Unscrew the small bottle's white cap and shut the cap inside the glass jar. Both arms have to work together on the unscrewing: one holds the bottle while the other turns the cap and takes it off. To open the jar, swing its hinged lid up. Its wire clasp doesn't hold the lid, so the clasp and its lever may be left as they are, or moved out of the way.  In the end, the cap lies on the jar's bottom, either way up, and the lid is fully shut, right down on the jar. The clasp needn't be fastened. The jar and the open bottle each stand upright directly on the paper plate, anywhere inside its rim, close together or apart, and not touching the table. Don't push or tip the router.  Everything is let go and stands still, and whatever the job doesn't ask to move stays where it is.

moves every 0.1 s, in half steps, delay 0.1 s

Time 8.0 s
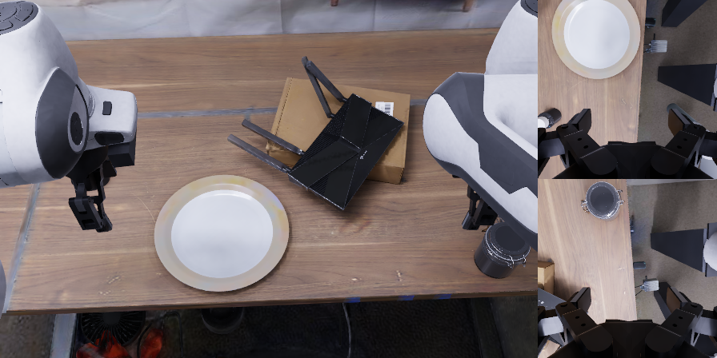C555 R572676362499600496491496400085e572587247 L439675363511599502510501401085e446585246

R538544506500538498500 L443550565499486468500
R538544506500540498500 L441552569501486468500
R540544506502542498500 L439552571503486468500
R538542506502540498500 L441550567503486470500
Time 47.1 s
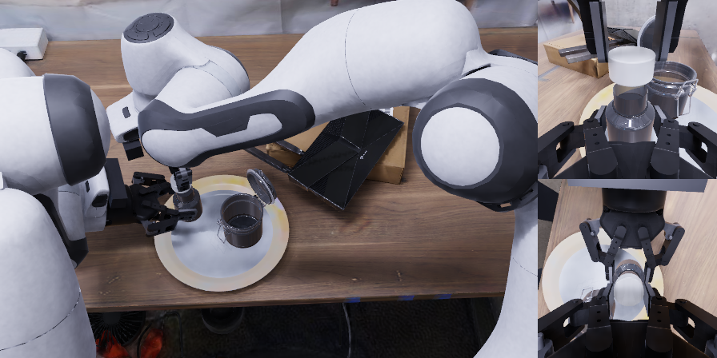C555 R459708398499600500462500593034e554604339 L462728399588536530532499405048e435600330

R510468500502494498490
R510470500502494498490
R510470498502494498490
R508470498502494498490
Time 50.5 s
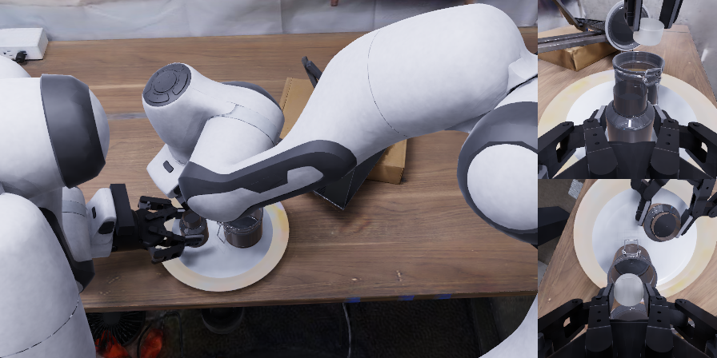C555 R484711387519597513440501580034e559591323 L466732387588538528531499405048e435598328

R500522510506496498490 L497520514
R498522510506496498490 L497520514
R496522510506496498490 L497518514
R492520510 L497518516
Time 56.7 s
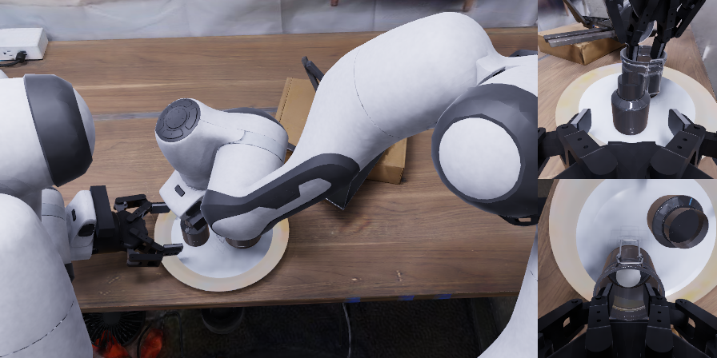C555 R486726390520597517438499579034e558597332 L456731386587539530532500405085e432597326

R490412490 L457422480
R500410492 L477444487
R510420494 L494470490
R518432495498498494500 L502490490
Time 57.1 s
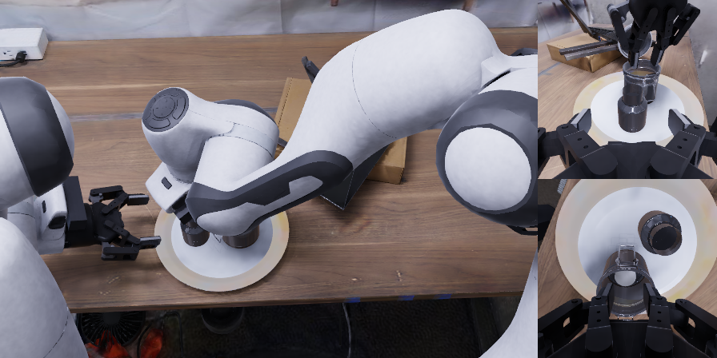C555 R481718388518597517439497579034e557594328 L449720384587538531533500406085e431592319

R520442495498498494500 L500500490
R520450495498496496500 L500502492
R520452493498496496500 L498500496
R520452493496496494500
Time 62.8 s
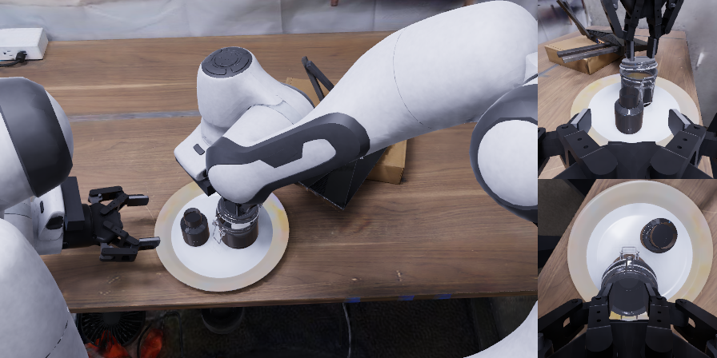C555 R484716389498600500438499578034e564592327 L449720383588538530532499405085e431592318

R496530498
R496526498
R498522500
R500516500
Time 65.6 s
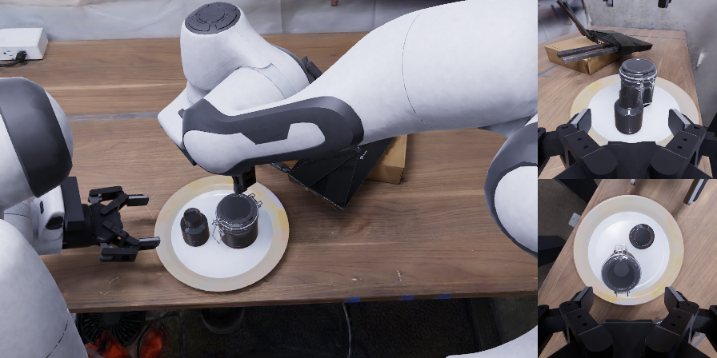C555 R481696391498600504440496580085e563586316 L449720383588537530532499405085e431592318

R515496483492496498500
R515496485492496498500
R511494488494496500500
R508494492
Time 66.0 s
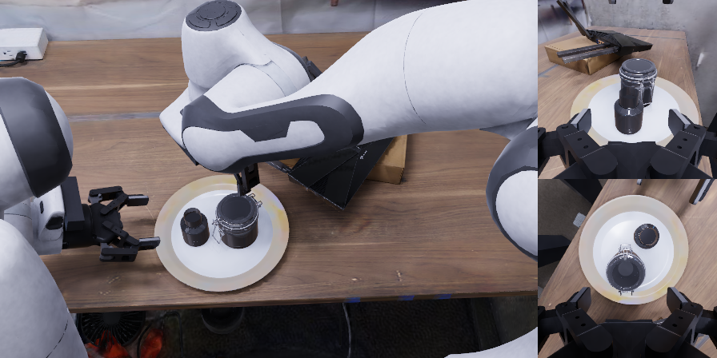C555 R483696390499600501439498579085e563586315 L449720383588537530532499405085e431592318

R504494494
R502496496
R500498496
R500498498
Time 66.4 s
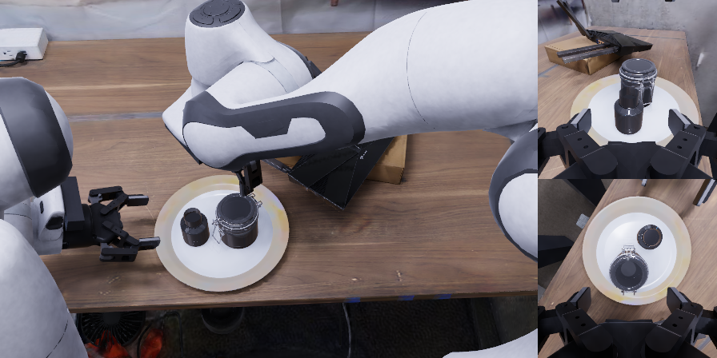C555 R483695389499600500438499579085e563585314 L449720383588537530532499405085e431592318

hold
hold
hold
hold
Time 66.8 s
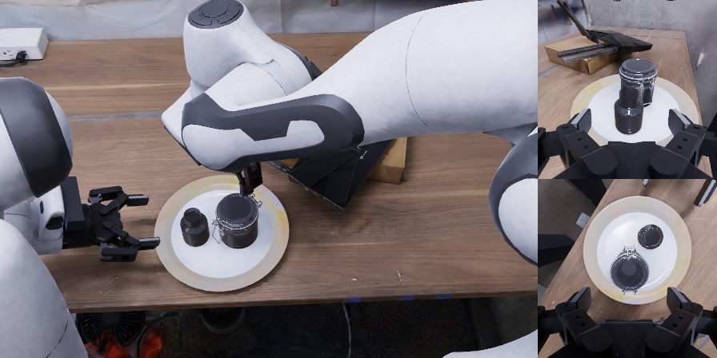C555 R483695389499600501438499579085e563585313 L449720383588537530532499405085e431592318

hold
hold
hold
hold
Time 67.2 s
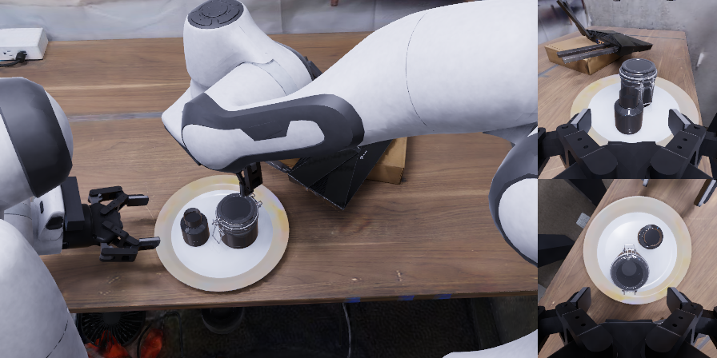C555 R483695389499600501438499579085e563585313 L449720383588537530532499405085e431592318

hold
hold
hold
hold
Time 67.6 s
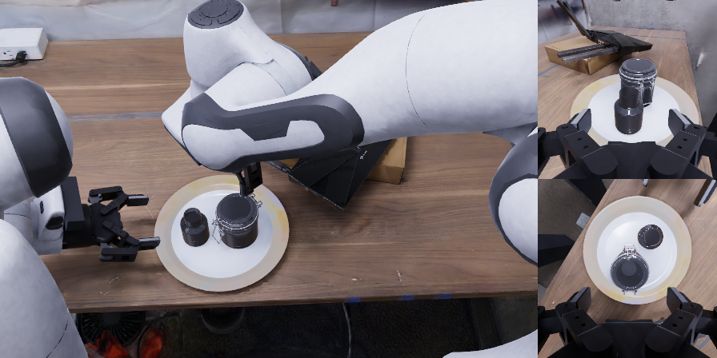C555 R483695389499600501438499579085e563585313 L449720383588537530532499405085e431592318

hold
hold
hold
hold
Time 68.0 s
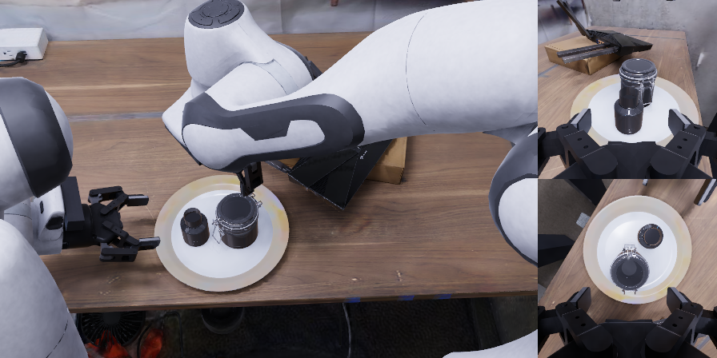C555 R484695389499600501438499579085e563585313 L449720383588537530532499405085e431592318

done
